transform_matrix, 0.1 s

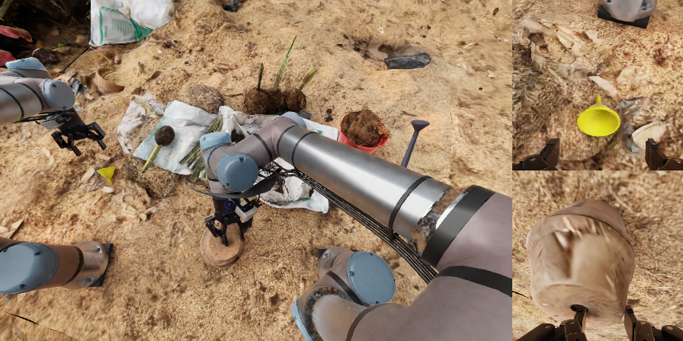R 85 -88 140, -70 -12 -70, 31 -94 -15, 45. L 395 485 96, -48 -15 -87, -31 95 0, 88. Camera 46 -163 788, 38 2 -93, 2 -100 -1
right matrix: 0.642 0.305 -0.703 0.085 0.320 -0.940 -0.116 -0.088 -0.697 -0.150 -0.701 0.140; gripper: 0.045
left matrix: -0.822 -0.312 -0.476 0.395 -0.271 0.950 -0.154 0.485 0.500 0.003 -0.866 0.096; gripper: 0.088

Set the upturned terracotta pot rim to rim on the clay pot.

right matrix: 0.640 0.305 -0.705 0.085 0.318 -0.941 -0.117 -0.088 -0.699 -0.149 -0.699 0.136; gripper: 0.034
left matrix: -0.822 -0.312 -0.476 0.395 -0.272 0.950 -0.154 0.485 0.501 0.003 -0.866 0.096; gripper: 0.087
